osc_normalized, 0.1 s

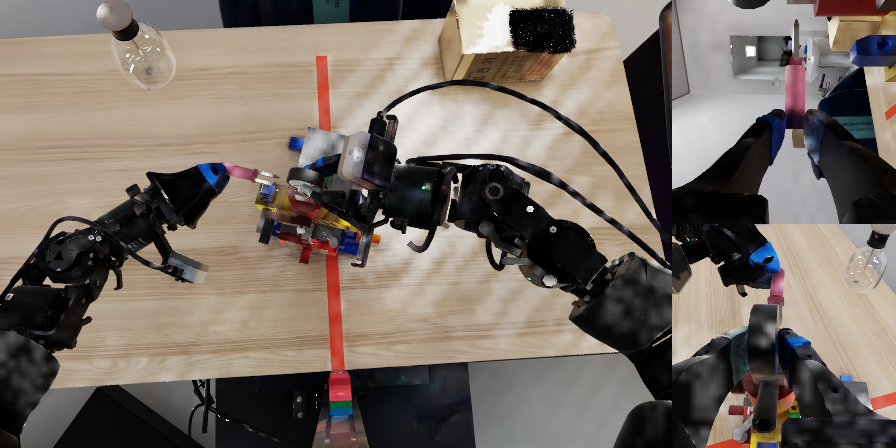R 318 22 247, 27 90 -35, 96 -29 1, 14. L 345 123 211, 50 -87 3, 3 -1 -100, 12. Camera 154 1 750, 22 -2 -98, -5 -100 1

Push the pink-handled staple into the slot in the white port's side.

[0.000, 0.000, 0.000, 0.000, 0.000, 0.000, 1.00, -0.003, -0.020, 0.004, 0.000, 0.000, 0.000, 1.00]
